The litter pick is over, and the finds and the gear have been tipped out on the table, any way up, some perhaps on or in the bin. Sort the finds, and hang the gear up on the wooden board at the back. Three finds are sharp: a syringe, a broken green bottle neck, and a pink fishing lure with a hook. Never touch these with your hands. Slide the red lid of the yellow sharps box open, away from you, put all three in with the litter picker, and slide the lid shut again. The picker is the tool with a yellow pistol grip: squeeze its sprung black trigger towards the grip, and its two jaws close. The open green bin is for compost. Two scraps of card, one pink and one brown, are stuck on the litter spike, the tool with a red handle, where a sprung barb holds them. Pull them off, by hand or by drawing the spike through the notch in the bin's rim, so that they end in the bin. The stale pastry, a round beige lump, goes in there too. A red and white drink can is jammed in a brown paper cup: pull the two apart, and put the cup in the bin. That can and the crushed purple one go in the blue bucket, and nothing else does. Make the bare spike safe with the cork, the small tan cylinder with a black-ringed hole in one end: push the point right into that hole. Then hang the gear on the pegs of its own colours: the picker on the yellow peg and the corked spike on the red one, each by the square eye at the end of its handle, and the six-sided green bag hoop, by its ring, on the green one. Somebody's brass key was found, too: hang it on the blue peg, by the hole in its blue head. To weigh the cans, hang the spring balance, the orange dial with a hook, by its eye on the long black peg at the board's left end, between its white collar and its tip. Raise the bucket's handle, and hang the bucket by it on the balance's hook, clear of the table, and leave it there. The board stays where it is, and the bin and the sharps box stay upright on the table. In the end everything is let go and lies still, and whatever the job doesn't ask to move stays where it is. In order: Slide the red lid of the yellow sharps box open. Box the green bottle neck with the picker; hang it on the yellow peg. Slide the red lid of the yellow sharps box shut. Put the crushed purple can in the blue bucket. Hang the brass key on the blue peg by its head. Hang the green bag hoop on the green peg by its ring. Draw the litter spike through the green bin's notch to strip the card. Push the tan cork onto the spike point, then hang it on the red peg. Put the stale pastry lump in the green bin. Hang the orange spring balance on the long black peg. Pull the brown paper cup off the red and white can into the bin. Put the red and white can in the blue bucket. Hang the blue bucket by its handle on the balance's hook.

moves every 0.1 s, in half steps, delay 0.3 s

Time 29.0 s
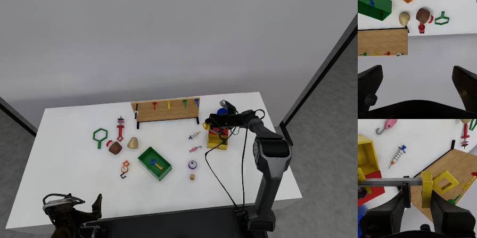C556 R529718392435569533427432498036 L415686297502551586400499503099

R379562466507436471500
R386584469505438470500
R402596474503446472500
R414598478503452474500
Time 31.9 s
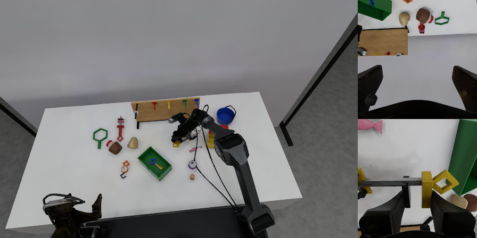C556 R491745384449586494436457436036 L415686297502551586400499503099

R510514503
R510514503
R508514501
R504506500
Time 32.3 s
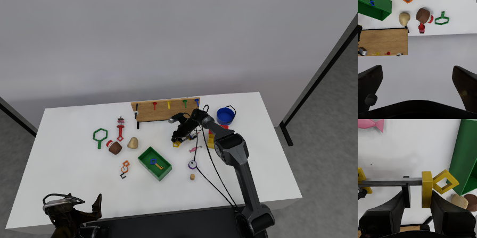C556 R491745384448585495436458436037 L415686297502551586400499503099

R498494502
R496492502
R498492502
R498492502
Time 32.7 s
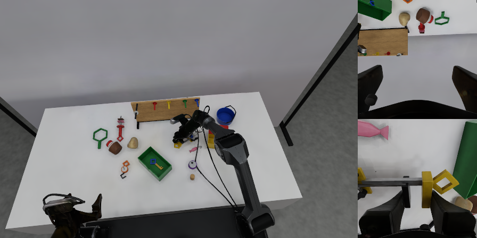C556 R492748384449586494435456438037 L415686297502551586400499503099

R498494502
R498494502
R498494502
R498494500
R498494500
R498496500
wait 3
R496500502
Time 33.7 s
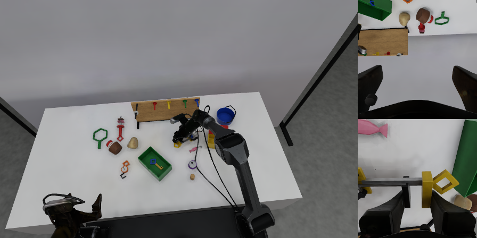C556 R492747384448585495435457438037 L415686297502551586400499503099

R494500503
R494500503
R492500503
R494502501
R498504502
R498506500
R498506500
R498508500
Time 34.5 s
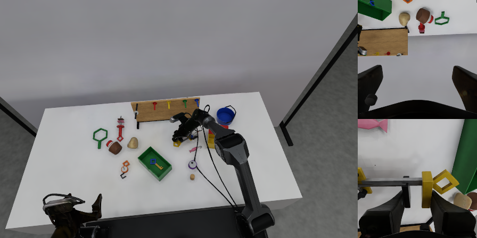C556 R492746385448585496435457437037 L415686297502551586400499503099

R500508500
R502508496
R502506496
R502502498
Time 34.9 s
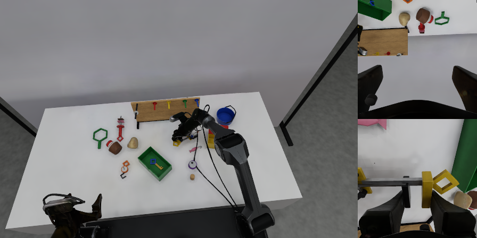C556 R491746386448585496435457438037 L415686297502551586400499503099

R502502498
R500502498500498498490
hold
R501490494500500500485
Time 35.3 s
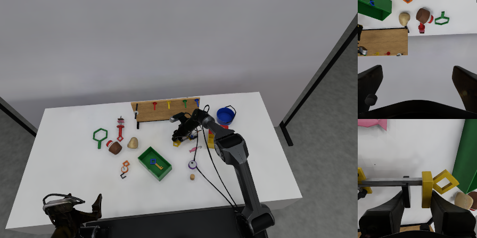C556 R491747386448585496434457438037 L415686297502551586400499503099

R503482492500500500486
R508466485500500500486
R508450481
R508442481
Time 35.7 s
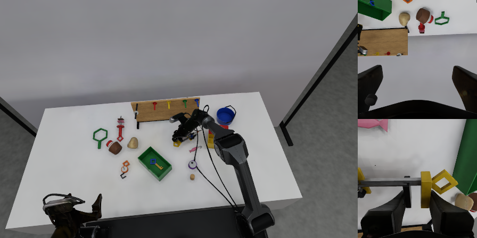C556 R491747385449586495434457438034 L415686297502551586400499503099

R510442481
R508456483
R507468487
R505480490
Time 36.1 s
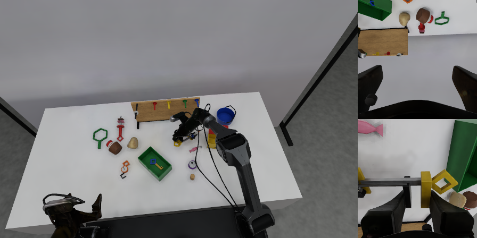C556 R492739382449586495435457438034 L415686297502551586400499503099

R505488494
R502490496
R502490496
R502490496
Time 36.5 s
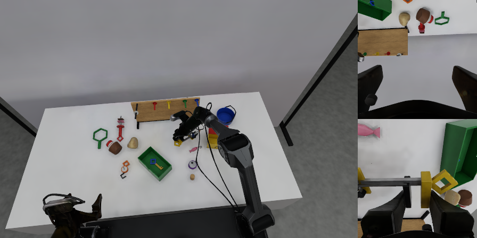C556 R493736381449586495435457437034 L415686297502551586400499503099

R502490498
R502492498
R500496498
hold
hold
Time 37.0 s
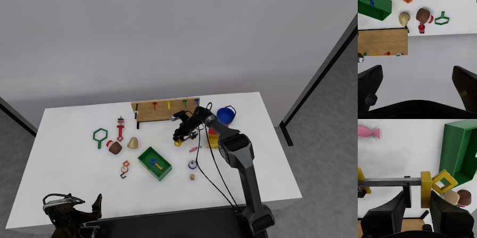C556 R493736381449586495435457437034 L415686297502551586400499503099

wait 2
R506478505502504504490
R513456507503508506490
R523422512507514513490
R532396519508522517490
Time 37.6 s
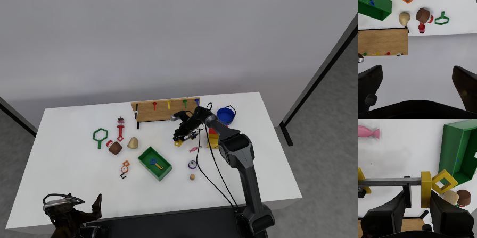C556 R493735380449586495435457437034 L415686297502551586400499503099

R544384524508528521490
R550380527508532525490
R561394532503538528490
R573408533497544530490
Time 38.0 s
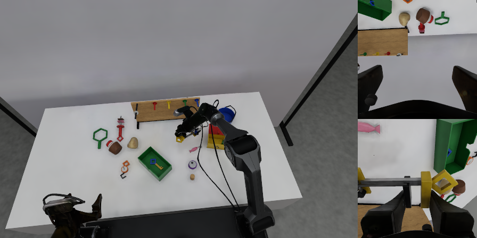C556 R498720382443582504432456441034 L415686297502551586400499503099

R583454538487548531490
R588492541477552532490
R579538538469548529490
R569566535465542525490
